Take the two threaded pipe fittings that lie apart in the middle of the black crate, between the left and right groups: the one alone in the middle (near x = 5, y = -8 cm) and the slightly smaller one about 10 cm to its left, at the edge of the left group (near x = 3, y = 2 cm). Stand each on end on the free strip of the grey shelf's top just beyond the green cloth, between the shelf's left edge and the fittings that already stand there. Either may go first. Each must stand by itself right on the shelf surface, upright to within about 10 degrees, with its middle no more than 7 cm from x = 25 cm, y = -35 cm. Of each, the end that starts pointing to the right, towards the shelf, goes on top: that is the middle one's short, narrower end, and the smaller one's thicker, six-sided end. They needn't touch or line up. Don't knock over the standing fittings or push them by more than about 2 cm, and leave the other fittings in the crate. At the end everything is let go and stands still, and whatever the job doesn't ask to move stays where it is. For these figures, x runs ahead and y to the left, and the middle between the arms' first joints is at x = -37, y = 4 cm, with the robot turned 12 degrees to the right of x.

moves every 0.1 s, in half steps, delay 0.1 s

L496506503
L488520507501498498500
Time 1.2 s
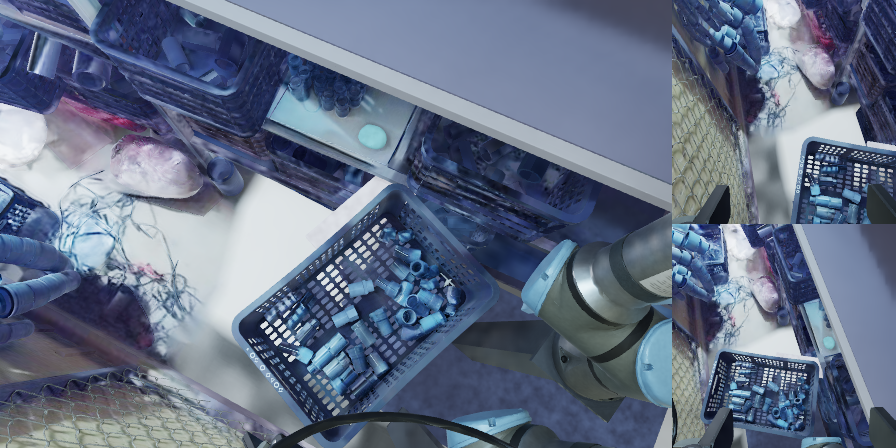C578 R550542265462587531564500577088 L474613217459586530562502578088

L474544517501496494500
L461572526501494489500
L454598540499492488500
L455622554499490488500
L463642569498488486500
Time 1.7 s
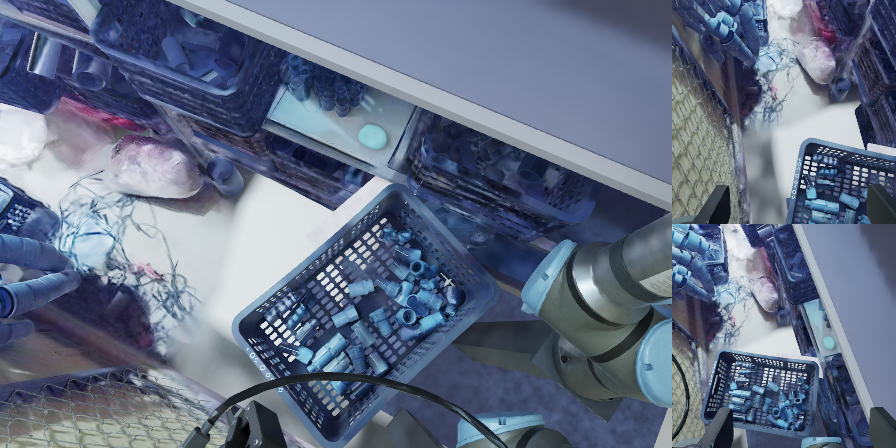C578 R550542265462587531564500577088 L467626223463588529559498581088

L475662581498486486500
L494676592496486485500
L517688596494484488500
L541692597494484488500
L564692590494482493500
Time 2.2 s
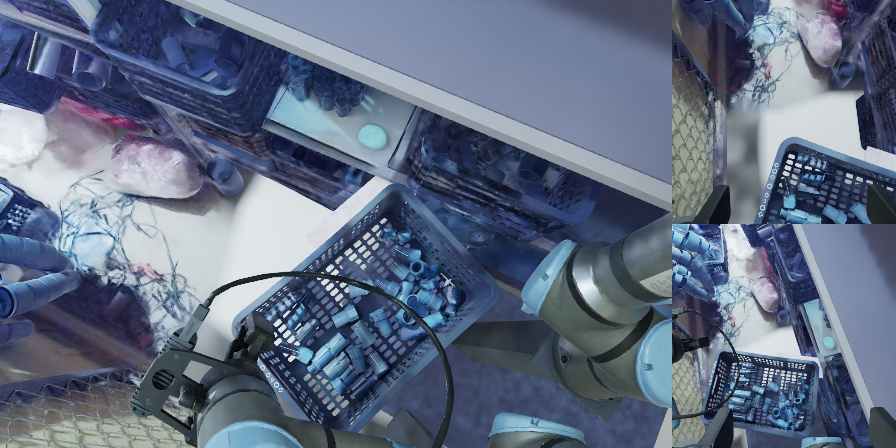C578 R550542265462587531564500577088 L465664242469592523549495587088

L586686580494484495500
L602676566495484497500
L614660549495484497500
L618644531496484500500
L618622516496486503500
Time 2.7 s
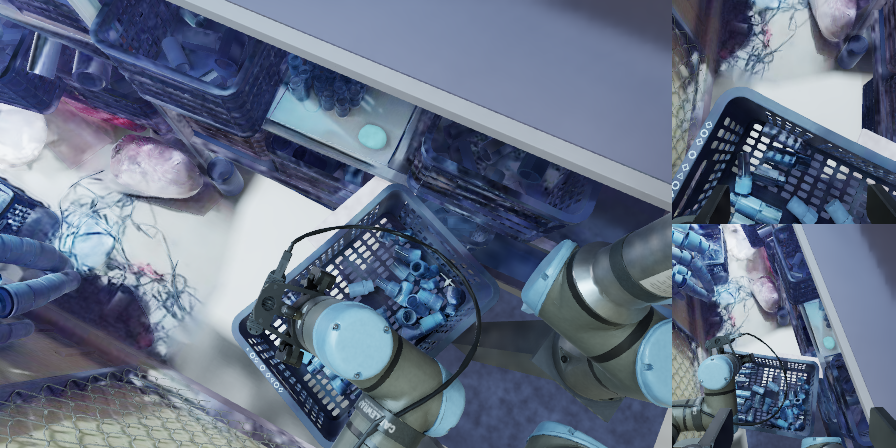C578 R550542265462587531564500577088 L485704258470594515537497593088

L609604503498488504500
L596582492498490504500
L578562488498492504500
L559542488498494504500
L535526492
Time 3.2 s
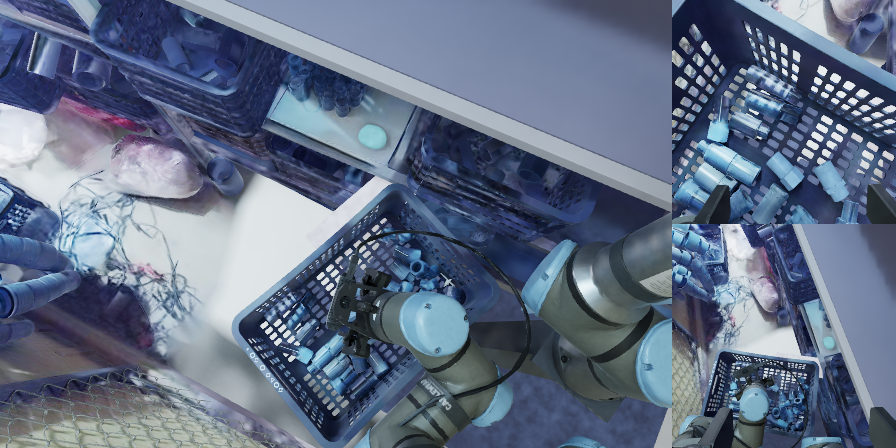C578 R550542265462587531564500577088 L507724258466593510529500596088

L515512496
L505504498
hold
hold
hold
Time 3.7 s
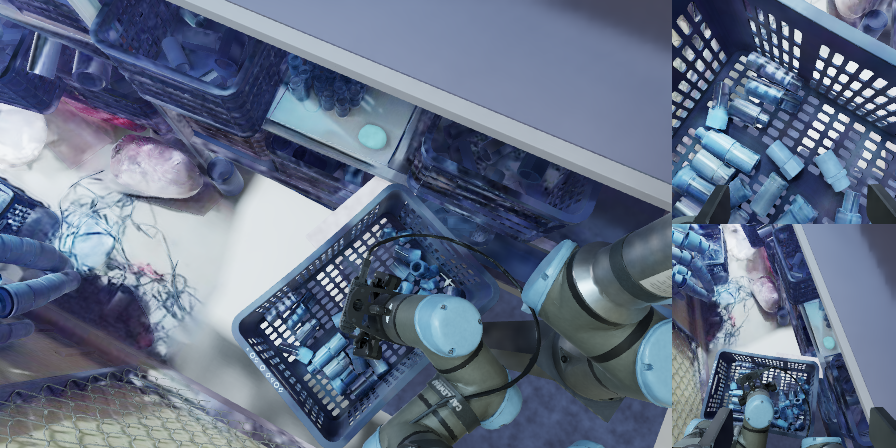C578 R550542265462587531564500577088 L510726257465593510528500596088

hold
L497508501500496500500
L492532503501486498500
L486566507499470497500
L482598505499458497500
L484620501498452499500
L490630493500452500500
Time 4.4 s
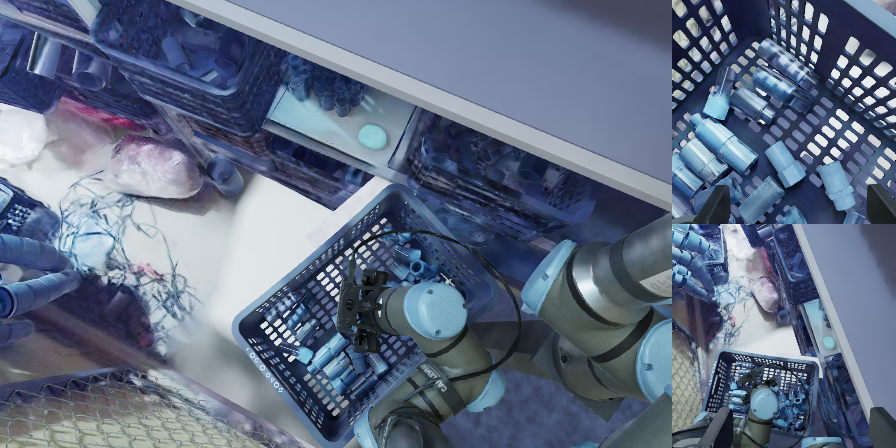C578 R550542265462587531564500577088 L508739258465594503509500600088

L497626488500454500500
L501606483501462503500
L504570486501474503500
L503534493499488502500
L501508498
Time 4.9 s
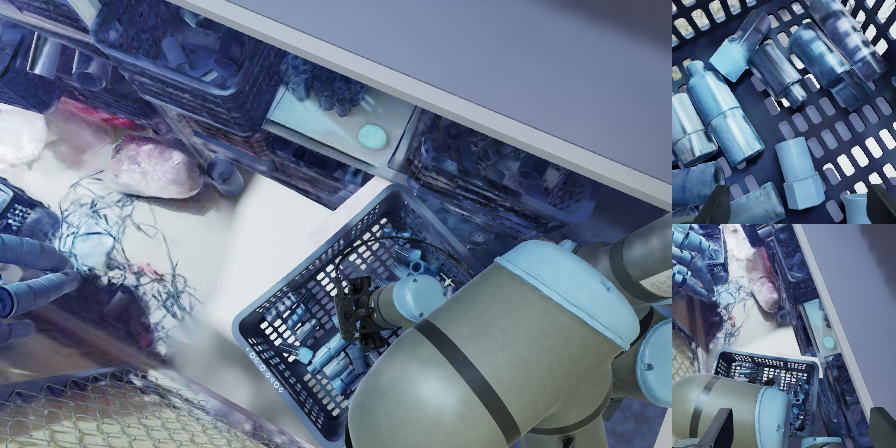C578 R550542265462587531564500577088 L508761255465593493480500598088

hold
hold
hold
L495508502501496498460
L491518500503492495460
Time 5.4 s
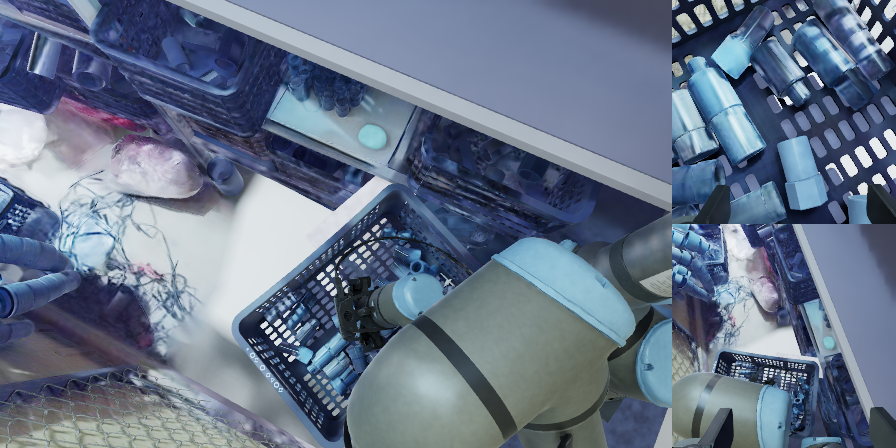C578 R550542265462587531564500577088 L508762255465593492479500598087

L491520500503492495460
L492520498501492494476
L491518500500492496492
L492520498500490496500
L495516497502494496500
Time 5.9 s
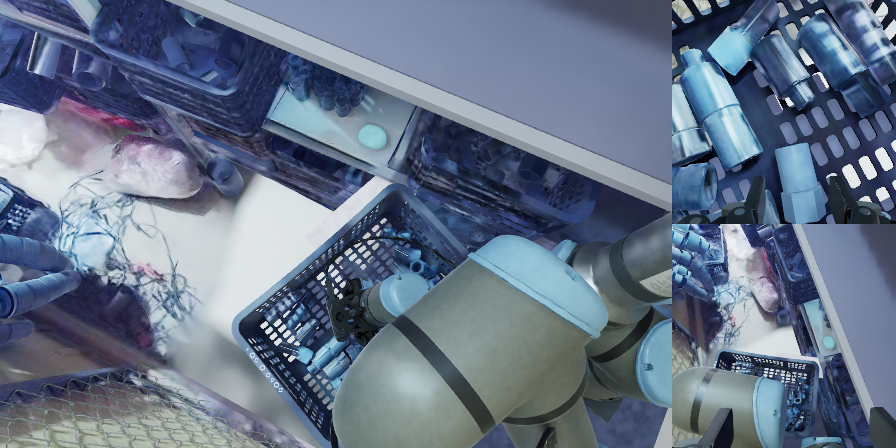C578 R550542265462587531564500577088 L506766255469595491473500596046

L496514498
L496514500
L496514498
L496514498
L496512498
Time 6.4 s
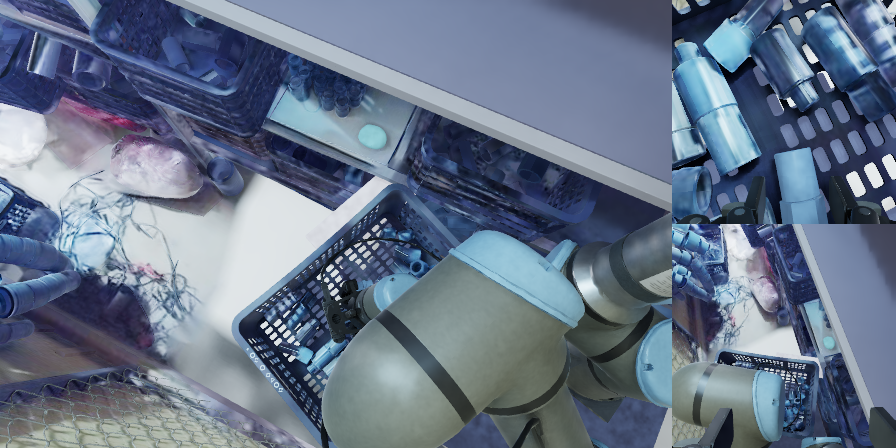C578 R550542265462587531564500577088 L505769255470595491471500596046

L496512500
L496510500
L496508498
L498508499
L498508499
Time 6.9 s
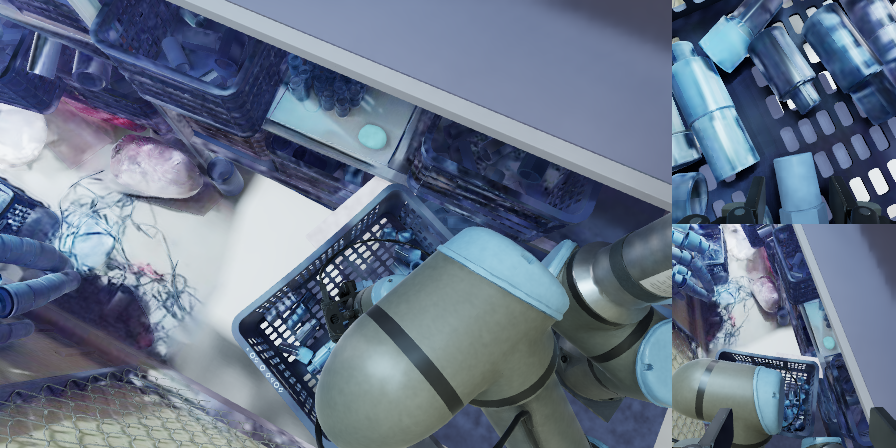C578 R550542265462587531564500577088 L504771255470595491471500596046

L498508499
L498506499
L498506499
L498506499
L498508499
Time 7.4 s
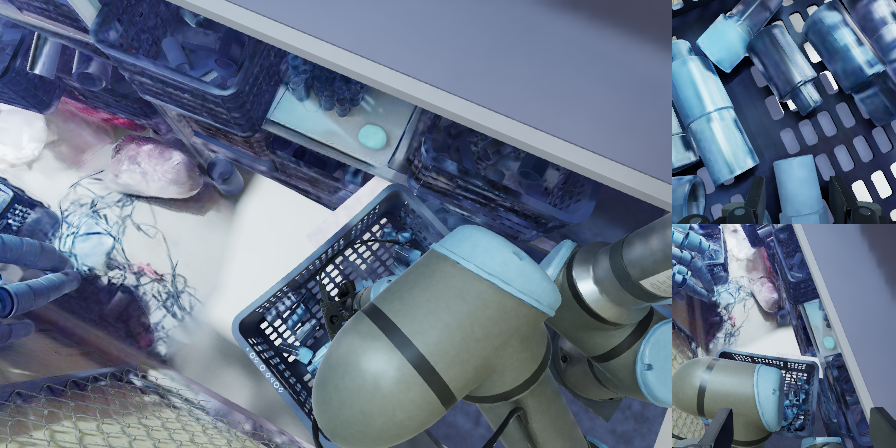C578 R550542265462587531564500577088 L504772254470595491471500596046

L498508499
L498508499
L498506499
L498506499
L498504499500500500460
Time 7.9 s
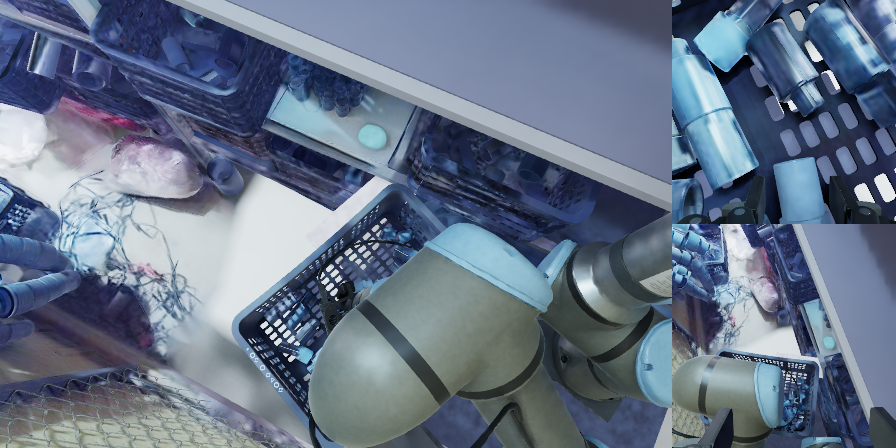C578 R550542265462587531564500577088 L504773254470595491471500596046

L498504499500500500460
L498502499500500500460
L498502499500500500473
L500502500500500500474
L500502500500500500474
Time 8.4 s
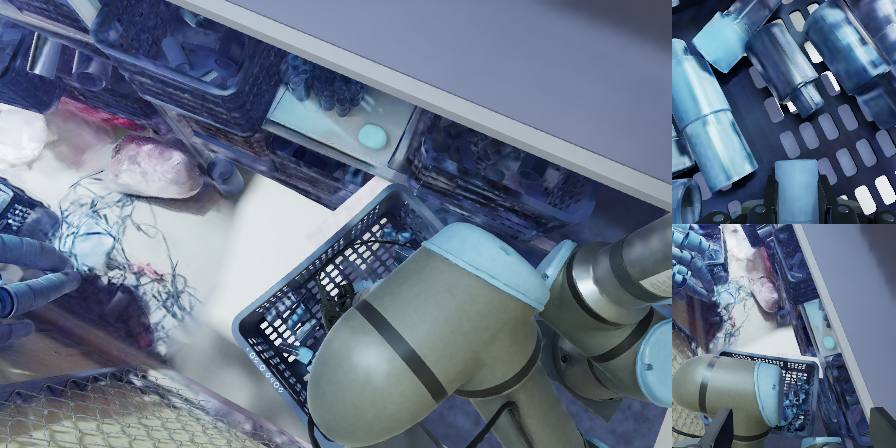C578 R550542265462587531564500577088 L503774254470595491471500596027

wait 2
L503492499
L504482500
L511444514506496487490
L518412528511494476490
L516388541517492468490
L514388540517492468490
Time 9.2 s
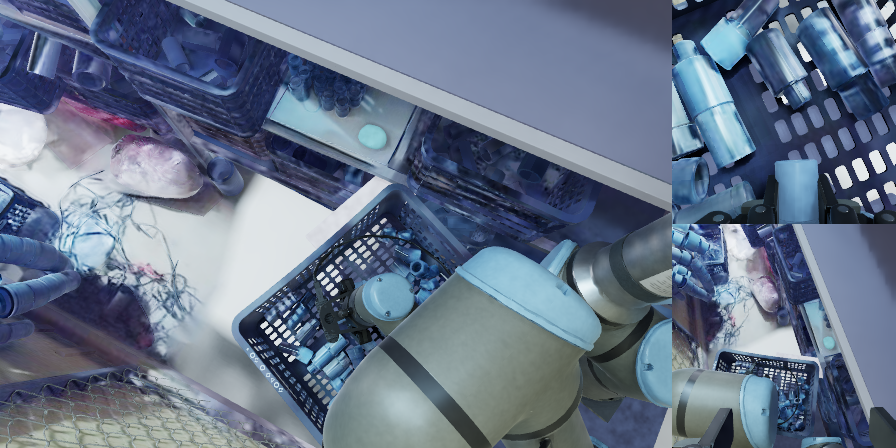C578 R550542265462587531564500577088 L505763257479598495469499595027

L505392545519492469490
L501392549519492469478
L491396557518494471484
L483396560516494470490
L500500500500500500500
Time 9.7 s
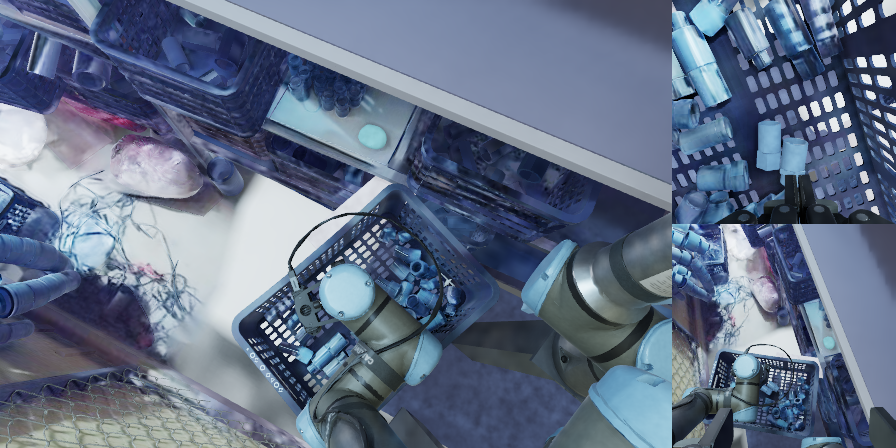C578 R550542265462587531564500577088 L506739268504600508462494592002

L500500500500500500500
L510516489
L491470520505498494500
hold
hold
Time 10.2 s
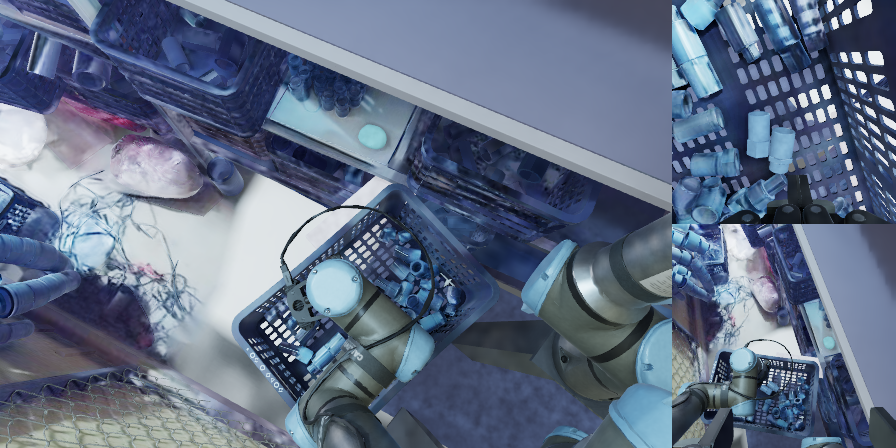C578 R550542265462587531564500577088 L506737270506599509462494592001

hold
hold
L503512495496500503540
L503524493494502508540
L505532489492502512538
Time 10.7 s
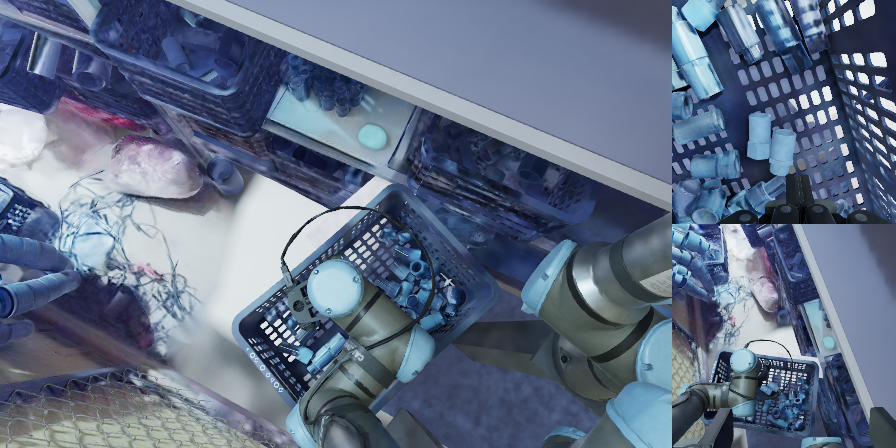C578 R550542265462587531564500577088 L506738269504600508462494592009

L506532492494502513525
L505530489494500513513
L506530492492502512500
L505530489492502512500
L506532492492502512500
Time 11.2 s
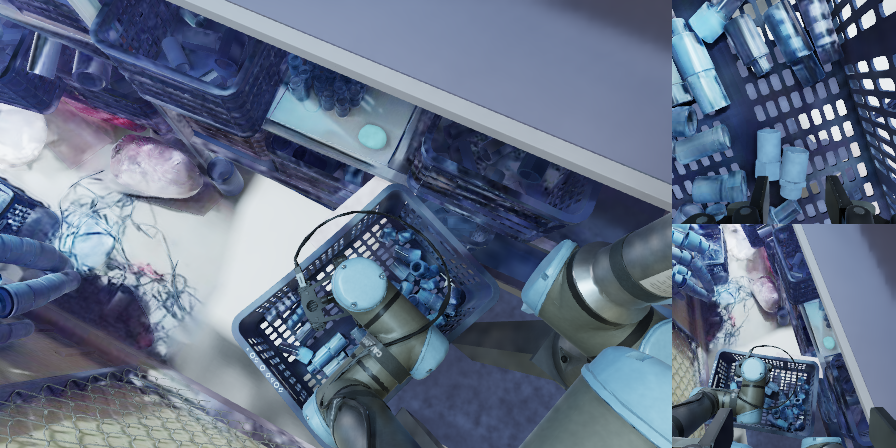C578 R550542265462587531564500577088 L507745267495600503463496593041

L504532491494500513500
L506530492492500512500
L504528491494500513500
L504524491495502511500
L503522493496502509500
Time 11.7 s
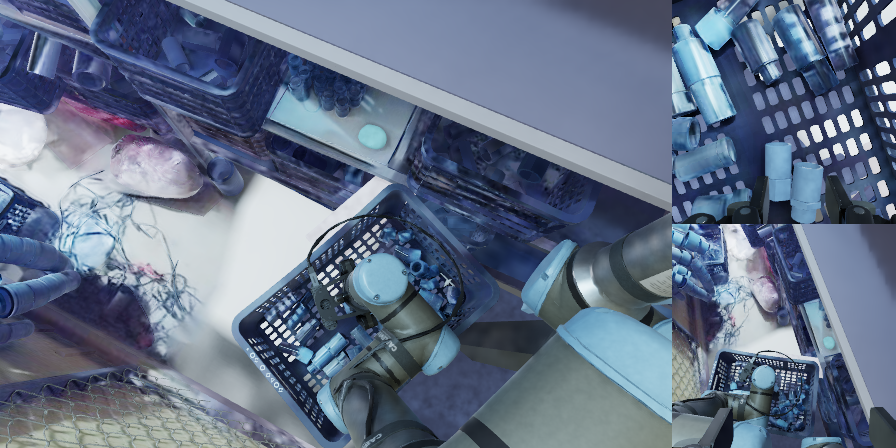C578 R550542265462587531564500577088 L508751265485599497464497593041

L504518495495502506500
L504518495495500506500
L502516496497500507500
L502516496497500507500
L502514496497500505500
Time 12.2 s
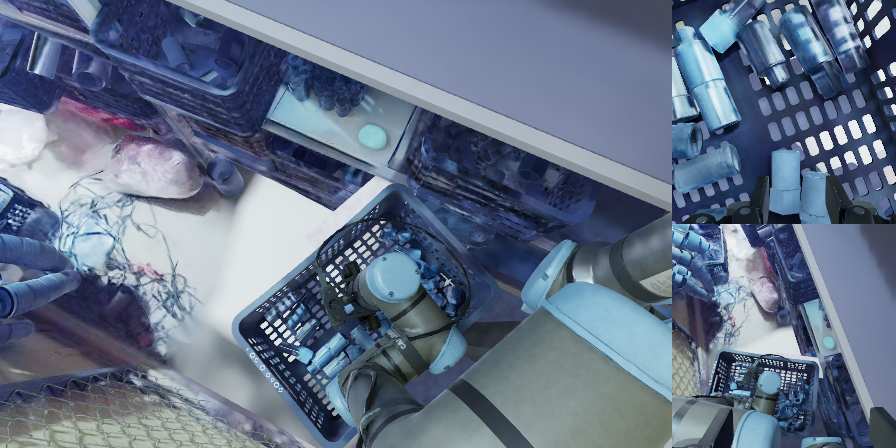C578 R550542265462587531564500577088 L508756263480598494465499594041

L504512497497500505500
L501510498
L503510499498502504500
L501508498
L501508498498502504500
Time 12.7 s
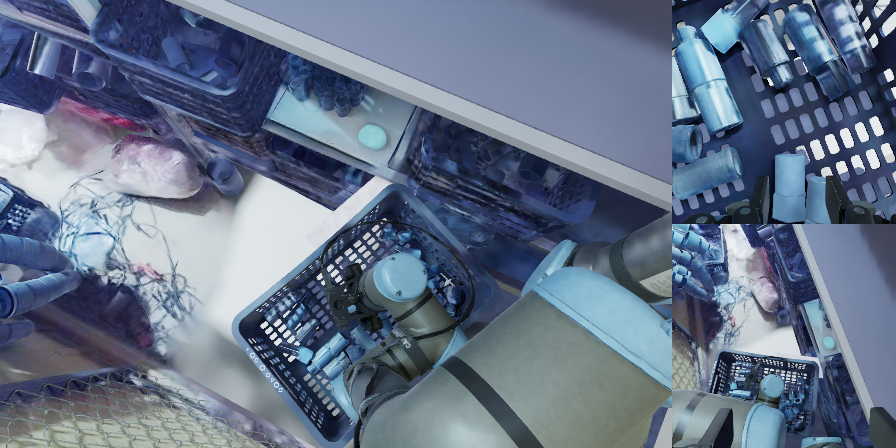C578 R550542265462587531564500577088 L509758262476597492465499594041

L500506500
L501508498498500504500
L503506499
L503506499498500504500
L500504500
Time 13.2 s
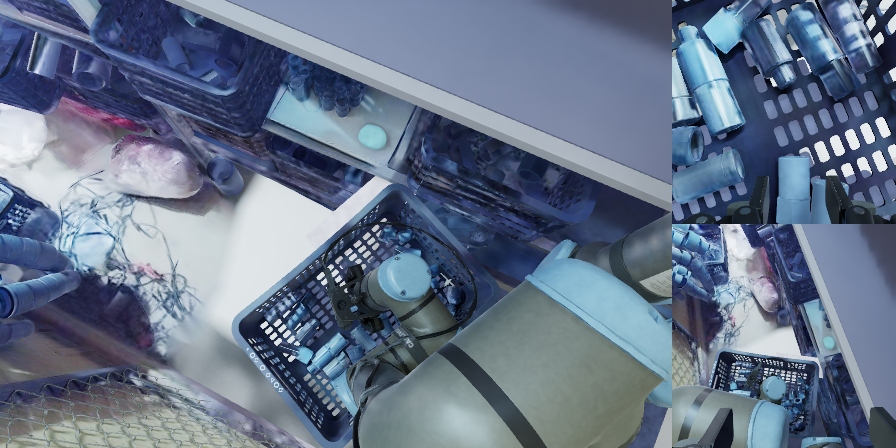C578 R550542265462587531564500577088 L509760262474596491465499594041

L500504500
L500504500499500502500
L500506500
L500506500498500504500
L500506500
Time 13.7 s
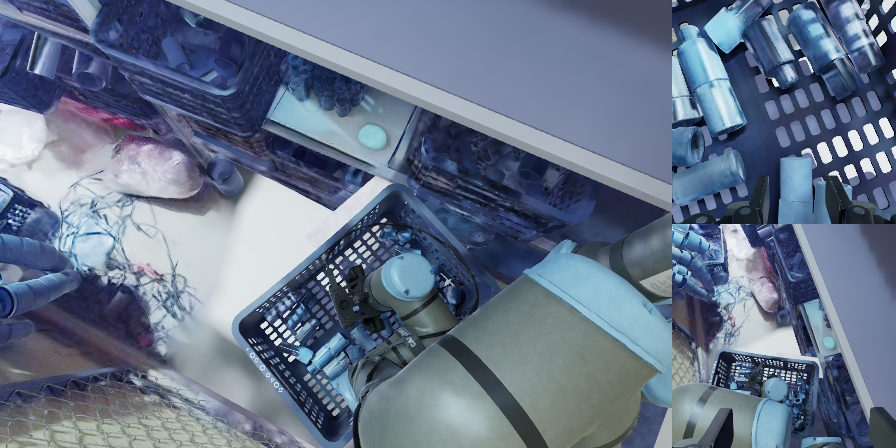C578 R550542265462587531564500577088 L509761261473596490465500594041

L500504500
L500504500499500502500
hold
hold
hold
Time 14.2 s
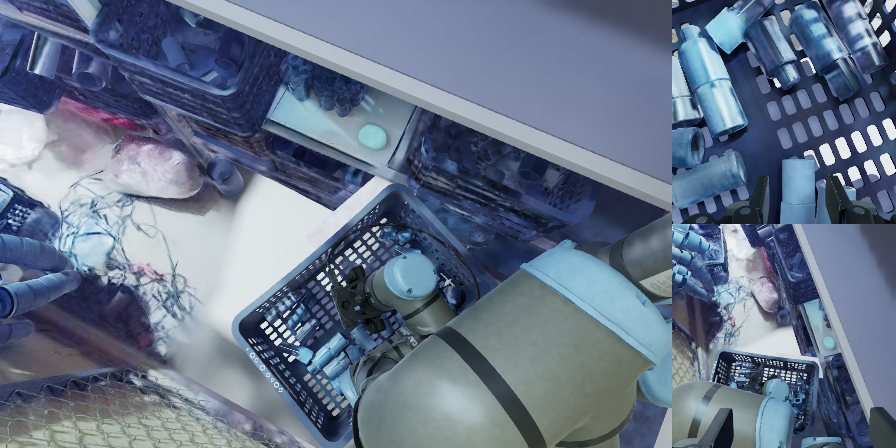C578 R550542265462587531564500577088 L509762261471595489465500594041

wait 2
L497510501
L496518500
L492524498
L493522497
L493520497
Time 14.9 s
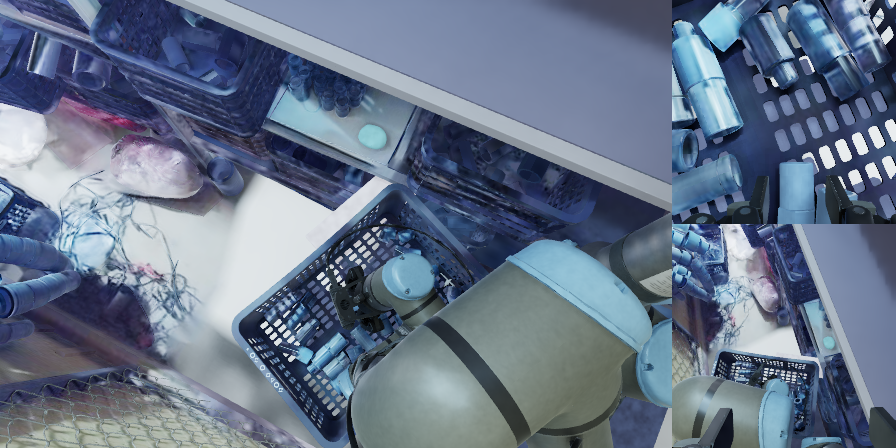C578 R550542265462587531564500577088 L509765261471595490465500594041

L495518497
L495512497
L495512497
L495512497
L495514497
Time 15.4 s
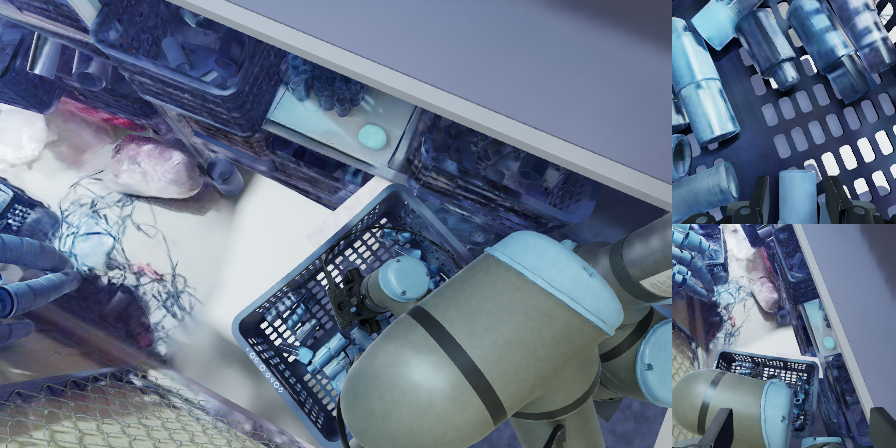C578 R550542265462587531564500577088 L507768261471595490465500594041

L496512498
L496510498
L496508498
L496508498
L496508498
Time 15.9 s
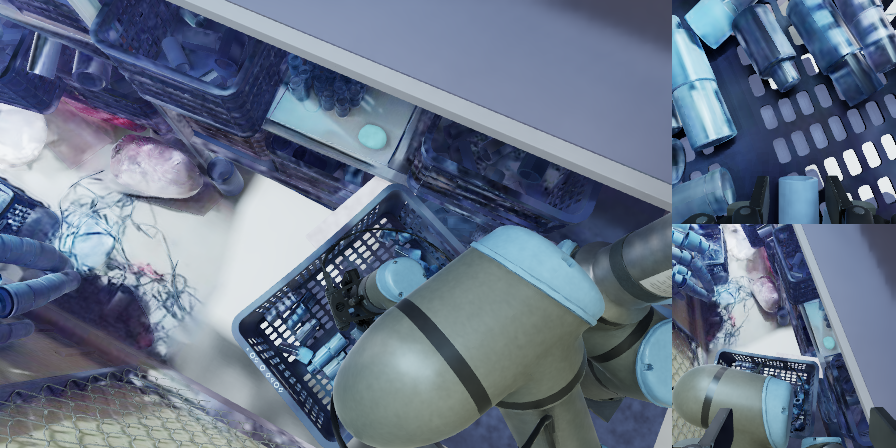C578 R550542265462587531564500577088 L507771260471595490465500594041

L498508499
L498506499
L498506499
L496506498
L496506498
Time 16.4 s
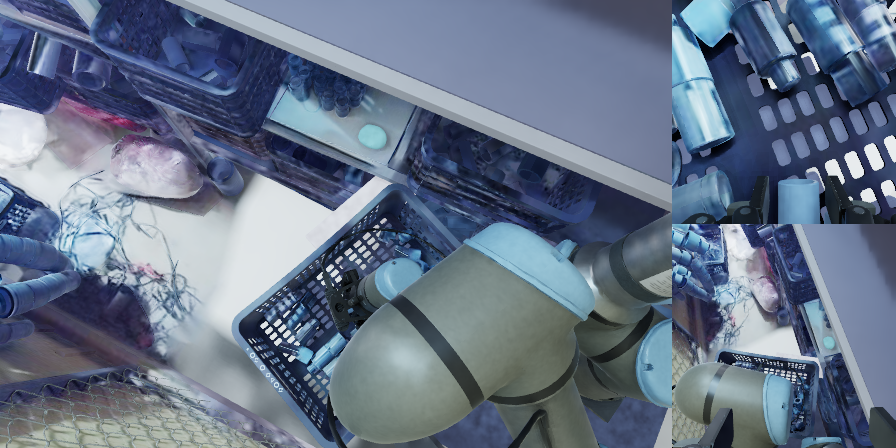C578 R550542265462587531564500577088 L506772260471595490465500594041

L496504498
L498504499
L498506499
L498506499
L498506499
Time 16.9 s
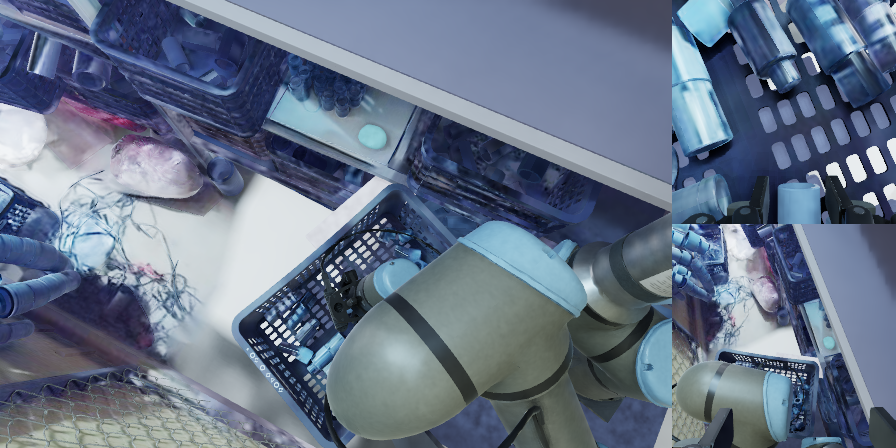C578 R550542265462587531564500577088 L506773260471595490465500594041

L498504499
L498504499
L498502499500500500460
L498502499500500500460
L498500499500500500462
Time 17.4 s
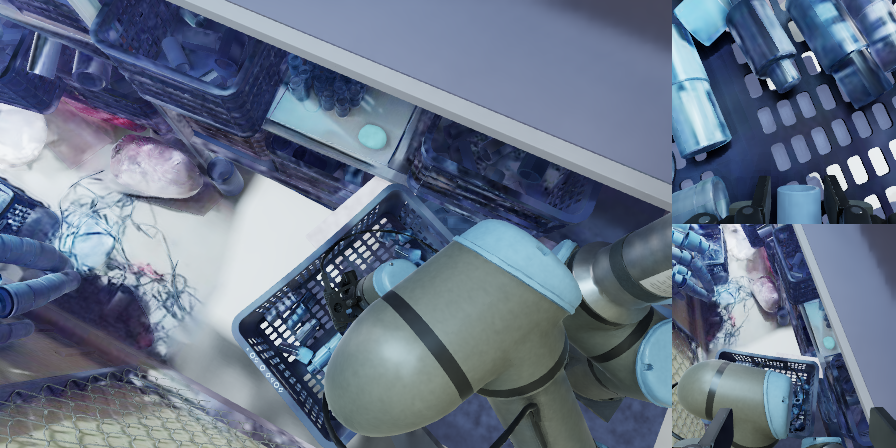C578 R550542265462587531564500577088 L506774260471595490465500594031

L499500497500500500476
L499500497500500500476
L501500498500500500476
hold
hold
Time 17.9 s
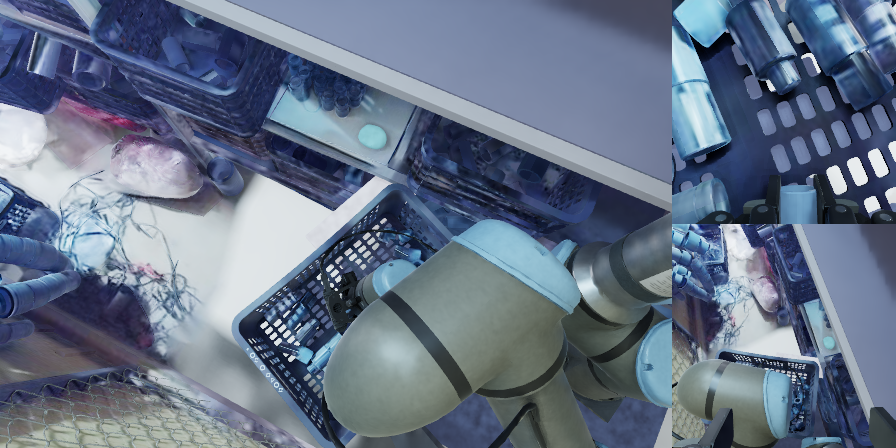C578 R550542265462587531564500577088 L506774260471595490465500594024

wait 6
L492500498
L485498495
L479496492
L485496495
L486498496
L486498498
L483500494
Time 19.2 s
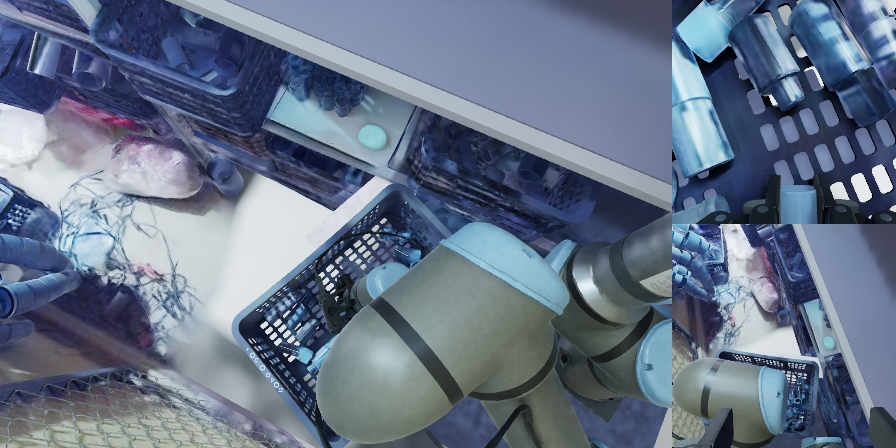C578 R550542265462587531564500577088 L503774259471595489465500594024

L486500496
L488500497
L492502498
L494502499500500500516
L497500501500500500516
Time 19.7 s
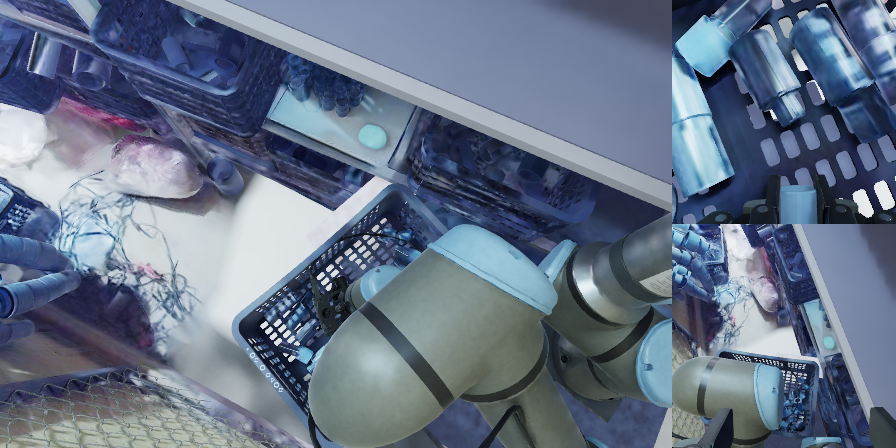C578 R550542265462587531564500577088 L500774258471595490465500594024

L500500500500500500516
L500500500500500500508
hold
hold
hold
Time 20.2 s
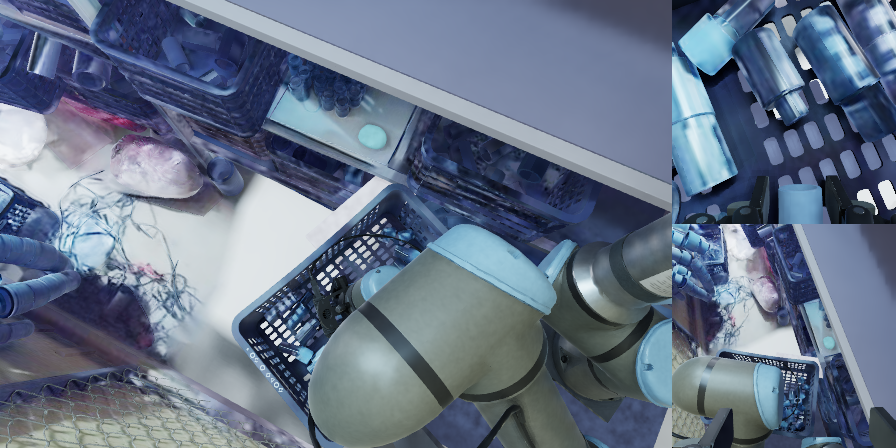C578 R550542265462587531564500577088 L501774257472595489465500594040

hold
L501498503
L505500504
L506500505
L507500503
L505500503
L505500503
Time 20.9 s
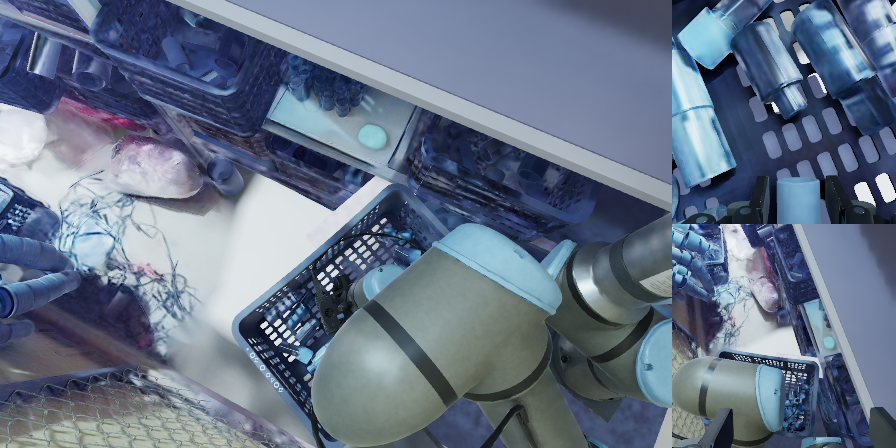C578 R550542265462587531564500577088 L502774258472595489465500594040

L505500504
L505500504
L503500504
L504500502
L504500502
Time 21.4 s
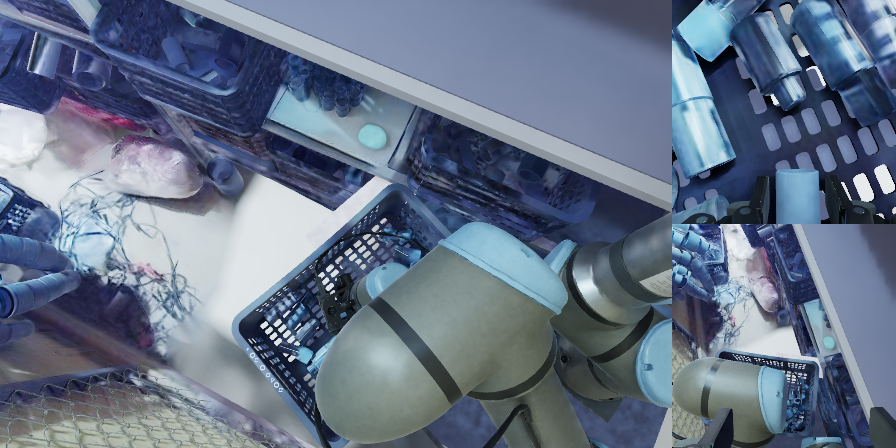C578 R550542265462587531564500577088 L503774258472595489465500594040

L505500504
L503500504
L504500502
L504498502
L504498502501500503460
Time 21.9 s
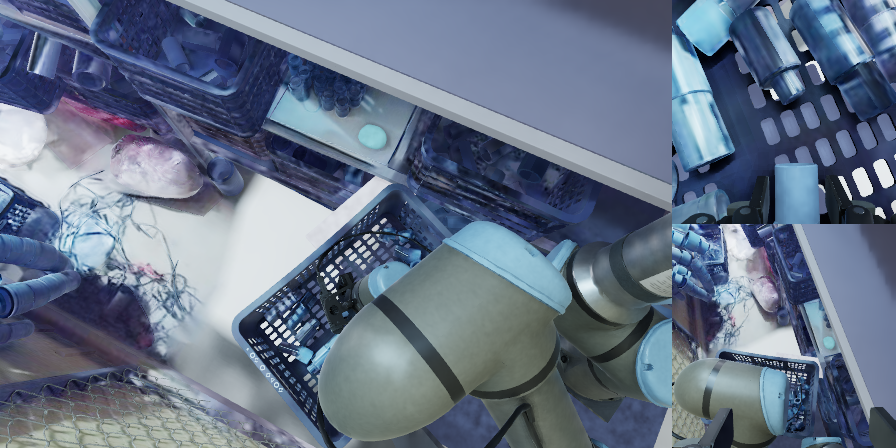C578 R550542265462587531564500577088 L504774259472595489465500594040

L502500501501500503460
L500500500499500502463
L501502498498500499476
L501502498498500499476
L501502498500500500476
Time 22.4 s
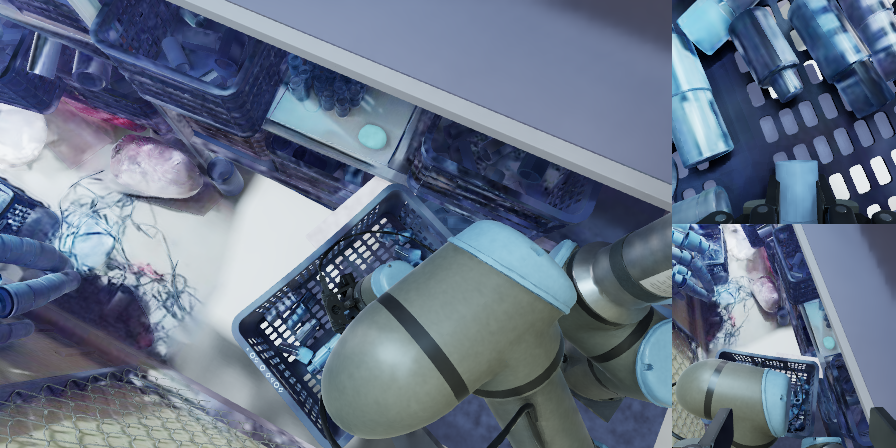C578 R550542265462587531564500577088 L504774259470595489465500594025

hold
hold
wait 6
L503492499
L504482500
L510440516507498486490
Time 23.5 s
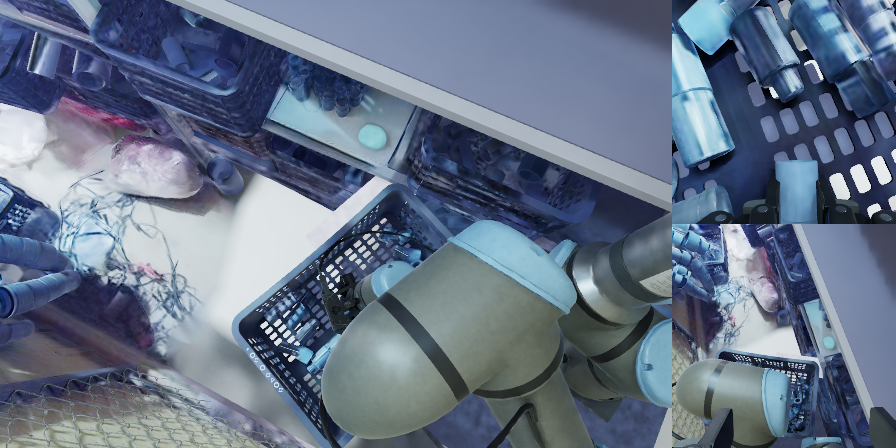C578 R550542265462587531564500577088 L505773259470595489465500594025

L514404531516496475490
L515374543522494466490
L513376542521492466490
L507376545521492466490
L502376547521492466490
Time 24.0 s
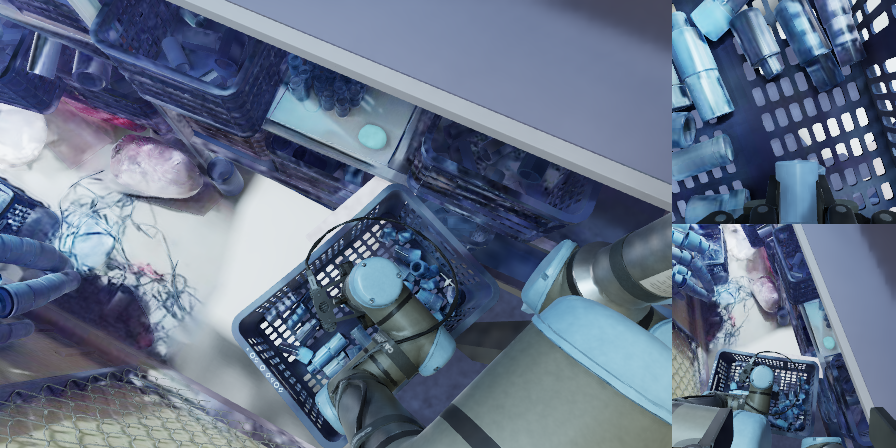C578 R550542265462587531564500577088 L508751266492600500461497592024

L497376549522494466490
L493378552521492466490
L488378554523492465490
L484380557522492464490
L487422536515496478490
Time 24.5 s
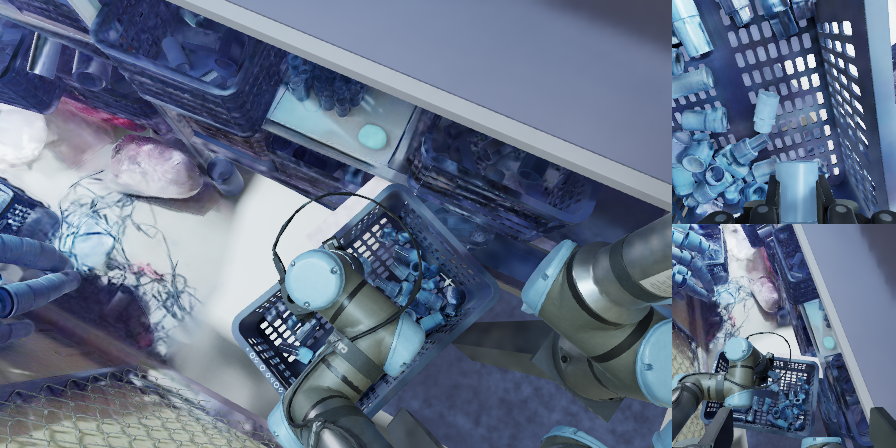C578 R550542265462587531564500577088 L508724277519597517454494589024

L492466516506498492490
hold
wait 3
L498500510501500498490
L495504538506498492490
L493512581512498484490
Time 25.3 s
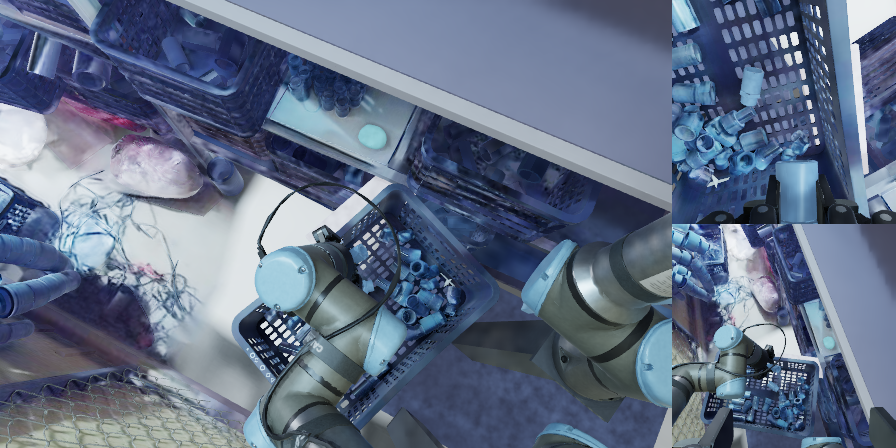C578 R550542265462587531564500577088 L506717281526594522452493588024

L491522622519496474490
L490530652522496466490
L490540672526494459490
L493548683528494454490
L496558686528492451490
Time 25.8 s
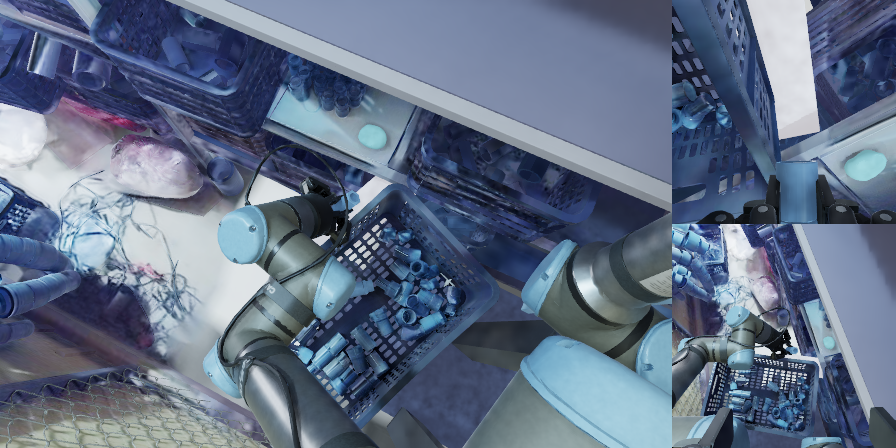C578 R550542265462587531564500577088 L504723312545581538447490584024

L500566677527492448490
L505572664525490452490
L508574643524490454490
L510570620520492458490
L509560593517494464490
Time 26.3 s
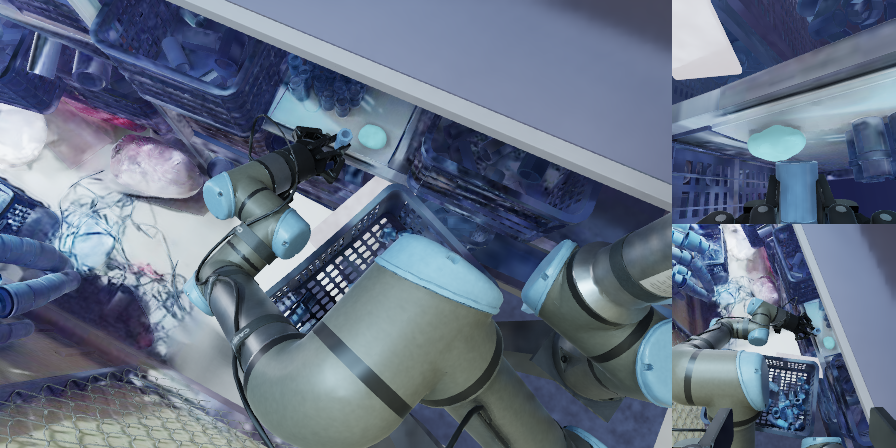C578 R550542265462587531564500577088 L504737349567550556438495579024

L510550567511494472490
L508532539509496482490
L505516518503498493490
L503506504
hold
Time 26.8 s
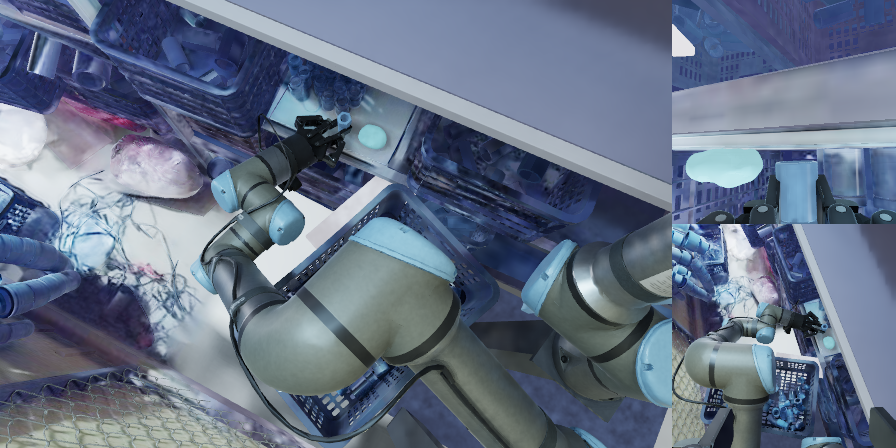C578 R550542265462587531564500577088 L505745360572534561435499576024

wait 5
L500502500
L500504500
L500504500
L500504500
L499504502
